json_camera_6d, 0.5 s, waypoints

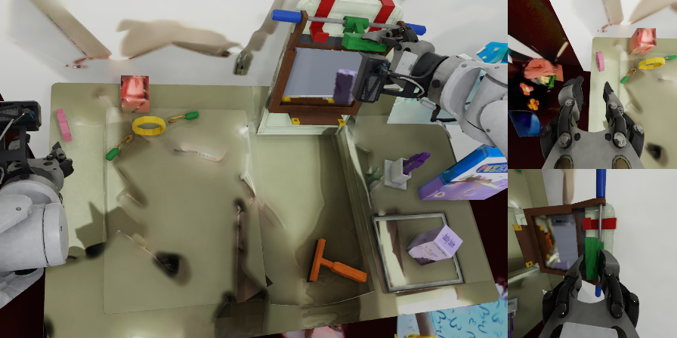R 195 -217 752, -62 -52 58, 16 -82 -55, 23. L -353 -32 730, -30 -47 83, 95 -9 29, 34. Camera 866, 24 -36 -90
{"right": {"position": [0.195, -0.217, 0.752], "rotation": [-0.763, 0.246, -0.597, 0.165, -0.819, -0.549], "gripper": 0.023}, "left": {"position": [-0.353, -0.032, 0.730], "rotation": [0.067, -0.878, -0.474, 0.952, -0.086, 0.294], "gripper": 0.034}}

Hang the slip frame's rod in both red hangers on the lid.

{"right": {"position": [0.188, -0.195, 0.779], "rotation": [-0.780, 0.300, -0.550, 0.207, -0.706, -0.678], "gripper": 0.000}, "left": {"position": [-0.353, -0.032, 0.730], "rotation": [0.067, -0.878, -0.474, 0.952, -0.087, 0.294], "gripper": 0.033}}
